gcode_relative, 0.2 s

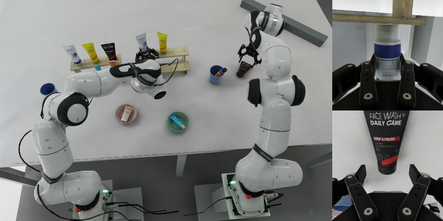R 656 -510 69, -32 25 -91, -61 -79 0, 78. L 748 89 167, 97 23 -6, -23 97 -4, 38. Camera -150 1 1143, 45 -1 -89, -7 -100 -2

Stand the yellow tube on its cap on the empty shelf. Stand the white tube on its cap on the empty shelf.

T1 G91 G1 X0.0 Y0.3 Z-0.2 A0.0 B0.0 C0.0 S78.2
T2 G91 G1 X0.0 Y-0.5 Z0.0 A0.2 B-0.1 C0.0 S0.0
